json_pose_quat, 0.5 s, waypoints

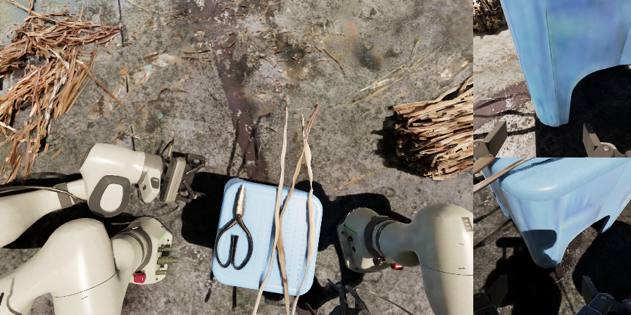R -131 -152 183, 42 40 -81, 69 -73 0, 88. L 187 150 97, -24 -80 -55, -93 36 -12, 88. Camera 211 82 861, 7 -3 -100, -4 -100 3
{"right": {"position": [-0.131, -0.152, 0.183], "rotation": [0.111, -0.885, -0.352, -0.284], "gripper": 0.088}, "left": {"position": [0.187, 0.150, 0.097], "rotation": [0.359, 0.476, -0.741, 0.308], "gripper": 0.088}}

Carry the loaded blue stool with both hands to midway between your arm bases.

{"right": {"position": [-0.140, -0.159, 0.187], "rotation": [0.112, -0.885, -0.353, -0.281]}, "left": {"position": [0.194, 0.160, 0.105], "rotation": [0.360, 0.485, -0.734, 0.310]}}
